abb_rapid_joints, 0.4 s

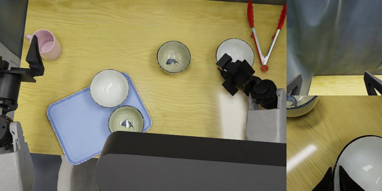R joints 20 -12 -1 114 35 -26 55, 442 -187 55, 53 42 -73, 77 -60 22, 11. L joints -38 7 28 -144 22 24 12, 383 365 365, 100 0 -7, 0 -100 0, 89. Camera 160 55 1006, 18 1 -98, 7 -100 0
T_ROB_R: MoveAbsJ [19.8,-12.4,-0.5,113.9,35.4,-26.0,54.9], vmax, fine, tool0;
T_ROB_R: g_MoveTo 10.9;
T_ROB_L: MoveAbsJ [-37.7,6.6,28.1,-143.9,22.1,23.9,11.7], vmax, fine, tool0;
T_ROB_L: g_MoveTo 88.7;

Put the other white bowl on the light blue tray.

T_ROB_R: MoveAbsJ [17.9,-14.9,-1.2,123.2,36.4,-34.7,62.0], vmax, fine, tool0;
T_ROB_R: g_MoveTo 0.0;
